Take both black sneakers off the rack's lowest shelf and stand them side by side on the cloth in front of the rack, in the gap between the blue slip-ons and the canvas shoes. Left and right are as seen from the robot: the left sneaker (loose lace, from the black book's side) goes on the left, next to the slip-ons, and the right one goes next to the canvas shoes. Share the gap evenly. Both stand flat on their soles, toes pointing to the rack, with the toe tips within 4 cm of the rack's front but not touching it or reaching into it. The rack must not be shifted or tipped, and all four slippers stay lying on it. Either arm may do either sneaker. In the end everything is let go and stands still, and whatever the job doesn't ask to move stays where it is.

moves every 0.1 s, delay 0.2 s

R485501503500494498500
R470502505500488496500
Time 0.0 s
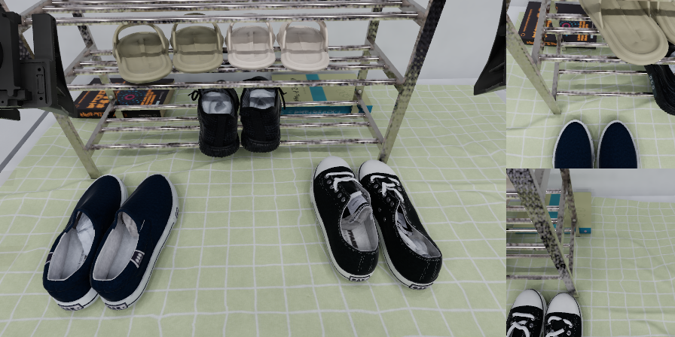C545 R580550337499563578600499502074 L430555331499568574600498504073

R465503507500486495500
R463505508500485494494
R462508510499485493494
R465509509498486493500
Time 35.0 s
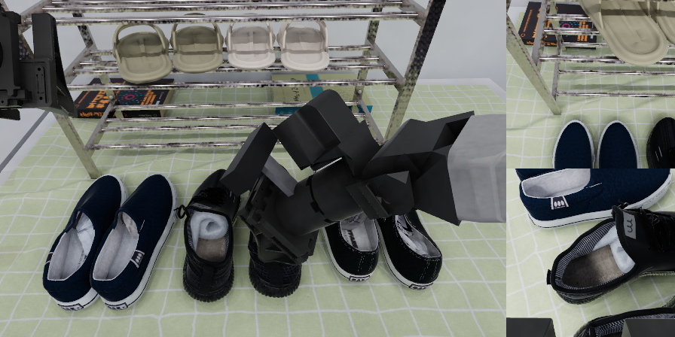C545 R502597304437576517533507594012 L430555331499567574600498504073

R505511494
R505509494
R504507494
R504504494
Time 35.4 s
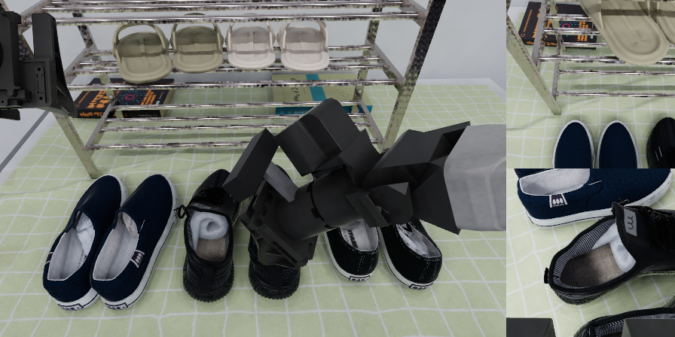C545 R502600304436575517533507594012 L430555331499567574600498504073

R504503495
R504503495
R504503495
R503501495
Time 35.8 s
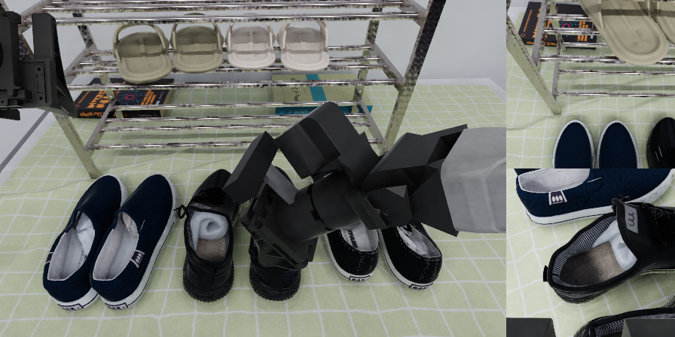C545 R502601304437575517533507594012 L430555331499567574600498504073

R501497497
R501496499
R501496499
R500495499
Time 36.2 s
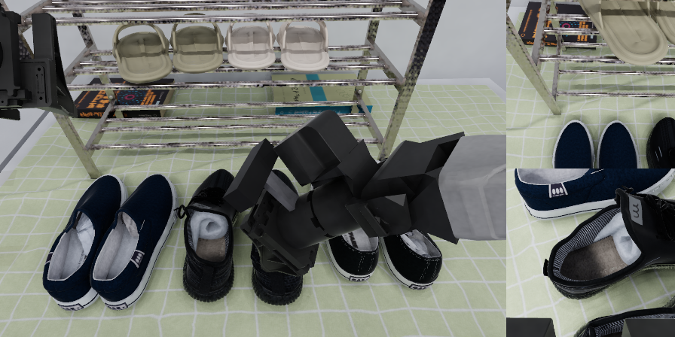C545 R503602303438576517533506594012 L430555331499567574600498504073

R499496500
R499496501
R499498500
R499498501
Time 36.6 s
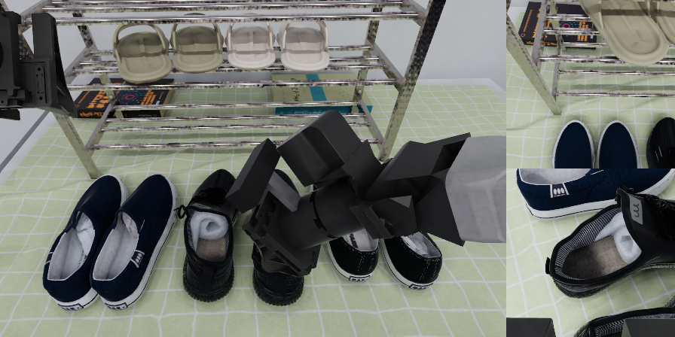C545 R503601302437576517533506594012 L430555331499567574600498504073

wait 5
R500499501500500501523
R500499501500500501523
R500499501500500500521
R501503499
R501505499
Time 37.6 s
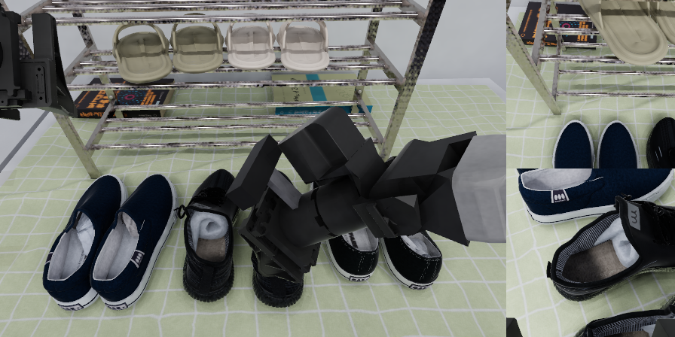C545 R503600303436574519533505594036 L430555331499567574600498504073

R501505499
R501505500
R500485501
R500465502
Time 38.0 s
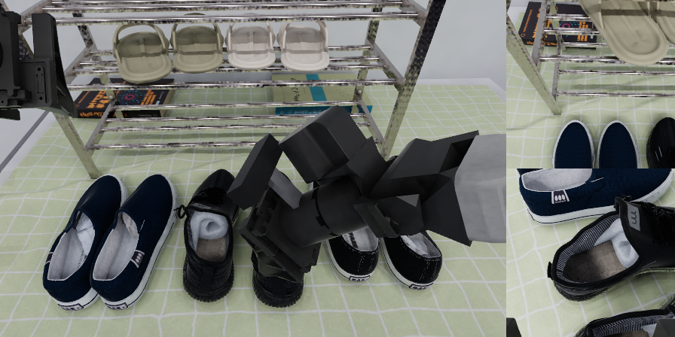C545 R503600303436575518533505594035 L430555331499567574600498504073

R500448505
R502439508503501505500
R519441506504505505513
R534445506503509505513
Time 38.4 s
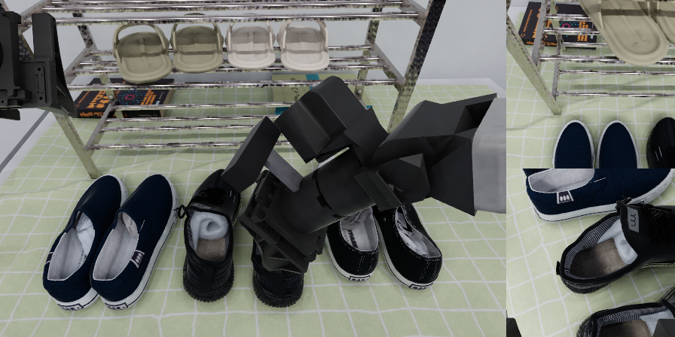C545 R505589302440578516534507594035 L430555331499567574600498504073

R546451504503512504519
R551454505503513504511
R554456504503513504520
R554457504503513504512
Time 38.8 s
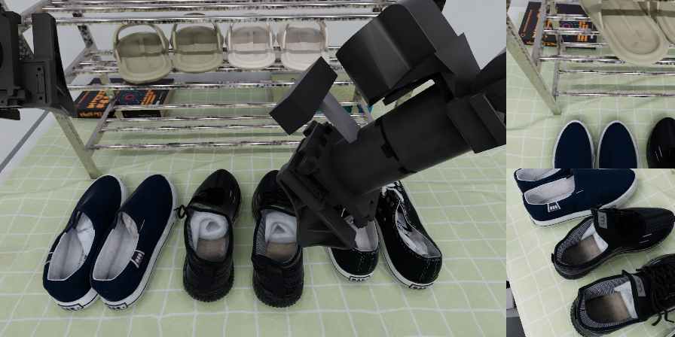C545 R520574303442578524546507589063 L430555331499567574600498504073

R532469503503507504507
R511481502503501504500
R498493499501497503500
R497497497499497502500
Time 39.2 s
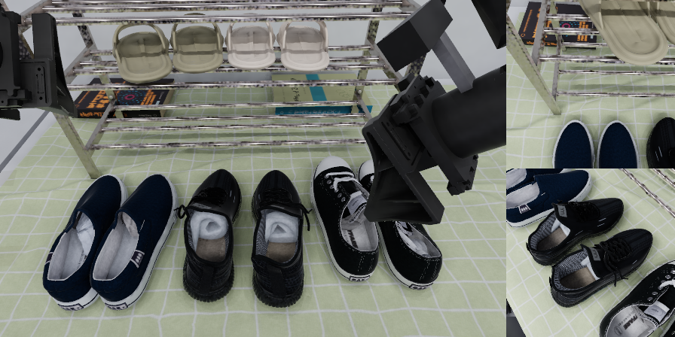C545 R534564305444576534557505582075 L430555331499567574600498504073

R497497498
R497497498
R498497499
R499498500
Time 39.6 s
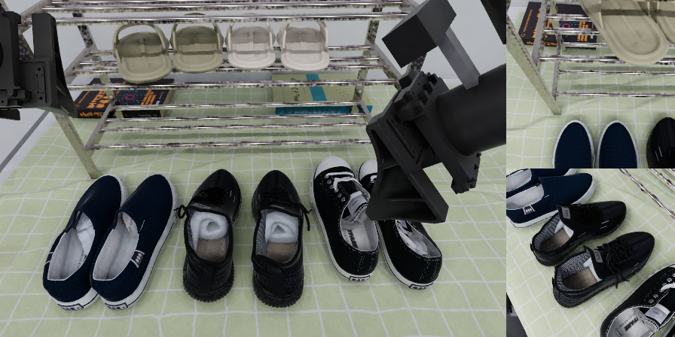C545 R534563304443576532555506583075 L430555331499567574600498504073

hold
hold
hold
hold
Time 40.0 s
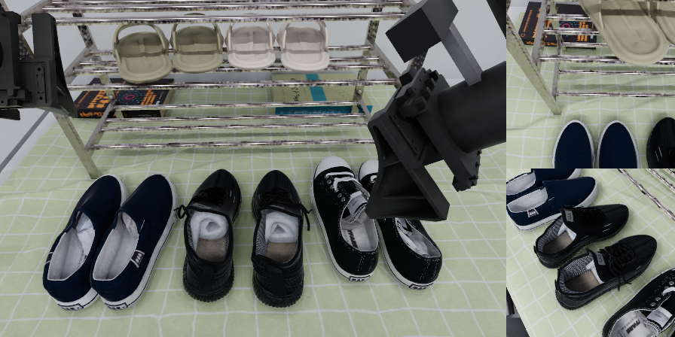C545 R533563304442575532554506584075 L430555331499567574600498504073

hold
hold
hold
hold
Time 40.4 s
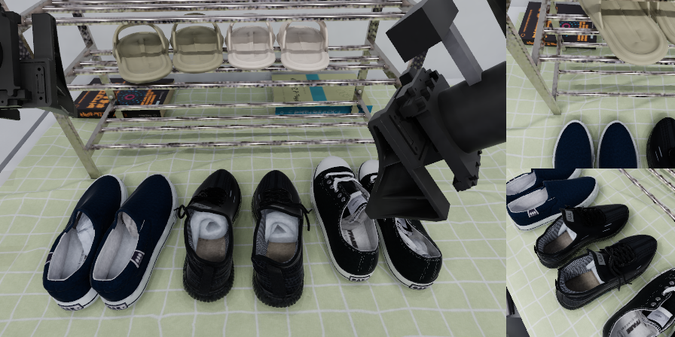C545 R534563304442575532554506584075 L430555331499567574600498504073

hold
hold
hold
hold
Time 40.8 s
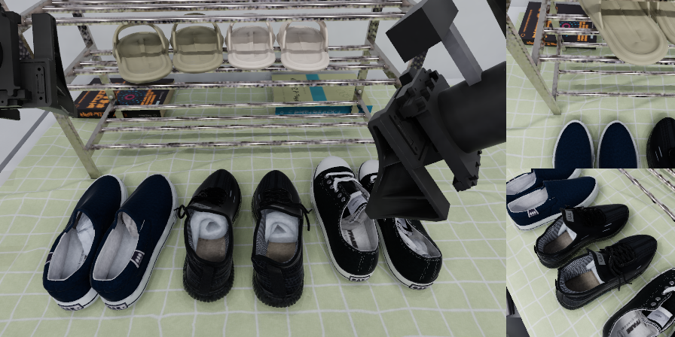C545 R534563304442575532554506584075 L430555331499567574600498504073

hold
hold
hold
hold
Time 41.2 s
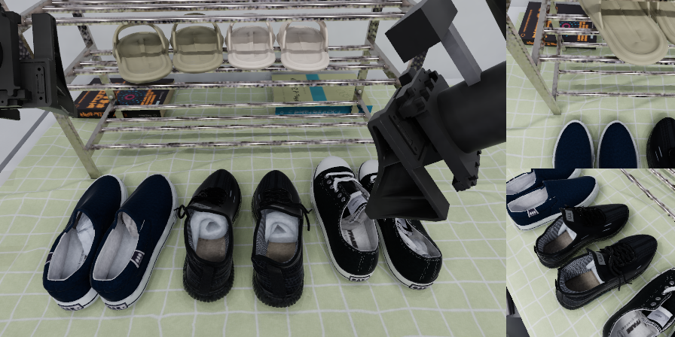C545 R533563304442575532554507584075 L430555331499567574600498504073

done
